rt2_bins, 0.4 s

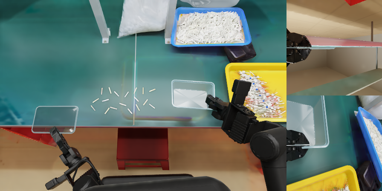R 434 -259 37, 63 13 -76, -6 -97 -21, 4. L 305 386 6, 77 63 0, 0 0 100, 5. Camera 148 2 847, 35 2 -94, 1 -100 -2

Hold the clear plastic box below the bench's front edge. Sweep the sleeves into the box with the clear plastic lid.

0 127 128 136 128 128 128 255 128 128 132 128 128 128 255
